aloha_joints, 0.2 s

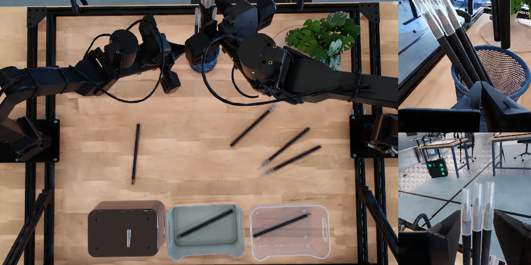R joints -17 100 72 12 40 18, 256 -10 281, 83 51 -20, 49 -86 -14, 28. L joints 34 104 41 39 11 5, 227 48 106, 33 -86 -39, -93 -36 0, 0. Camera -19 12 859, 4 1 -100, -2 -100 -1
[0.588, 1.807, 0.722, 0.683, 0.193, 0.080, 0.00, -0.289, 1.737, 1.263, 0.216, 0.703, 0.310, 0.35]

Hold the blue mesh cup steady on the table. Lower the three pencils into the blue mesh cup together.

[0.588, 1.803, 0.726, 0.658, 0.194, 0.091, 0.00, -0.281, 1.752, 1.221, 0.270, 0.712, 0.312, 0.00]
